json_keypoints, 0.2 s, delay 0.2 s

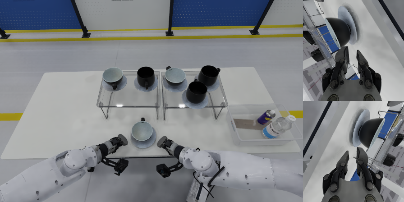R 422 -6 41, 56 59 -58, 31 50 81, 22. L 432 176 52, 55 -61 -57, -29 51 -81, 21. Camera 157 31 780, 57 1 -82, -1 -100 -2
{"right": {"points": [355.3, -77.4, 110.9, 415.8, -16.4, 24.5, 428.9, 4.3, 58.4]}, "left": {"points": [365.6, 249.2, 121.0, 426.0, 187.0, 35.5, 437.9, 166.0, 69.2]}}

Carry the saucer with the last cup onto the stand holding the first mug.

{"right": {"points": [357.4, -78.4, 111.8, 418.5, -17.4, 25.9, 431.5, 3.2, 59.9]}, "left": {"points": [364.0, 253.3, 113.9, 423.7, 191.1, 27.8, 435.9, 169.7, 62.1]}}
